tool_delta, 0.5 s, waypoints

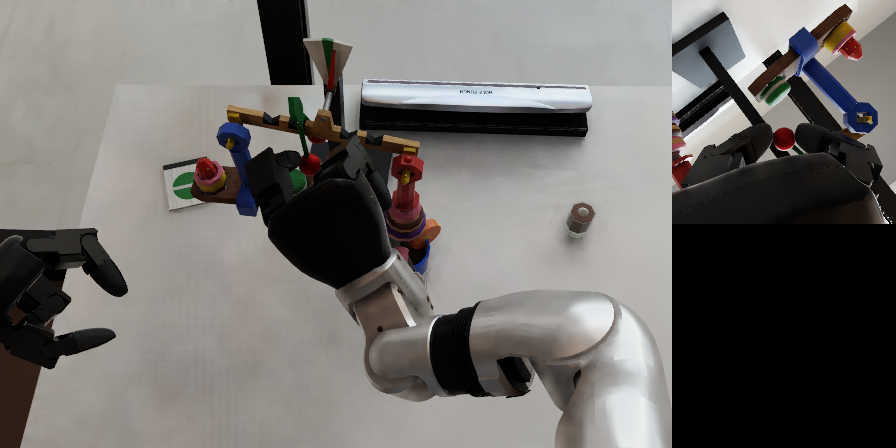R -44 552 378, -14 37 92, -78 -61 13, 18, tips -12 65 124, -13 93 122, -48 37 56. L -211 588 260, 92 38 -12, 19 -15 97, 28, tips 23 67 122, 26 103 127, 51 42 48. Camera 708, -3 87 50, 100 4 0

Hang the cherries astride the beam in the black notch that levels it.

R505500500500501500492i500500500 L500500500500500500507t500500500i500500500m500500500
